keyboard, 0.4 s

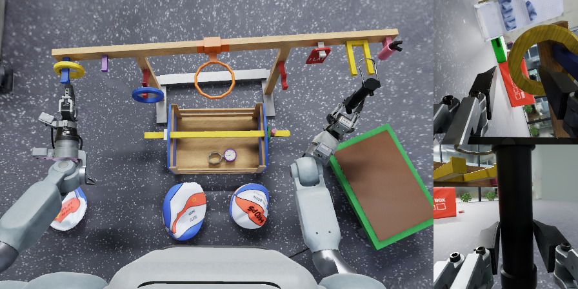R 449 878 369, 58 -17 80, 80 -4 -59, 34. L -479 868 407, -7 0 100, 26 -97 1, 42. Camera 1213, -1 97 24, 100 1 0

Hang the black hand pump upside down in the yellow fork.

R> a3 f4 w11 i1 j1 x13
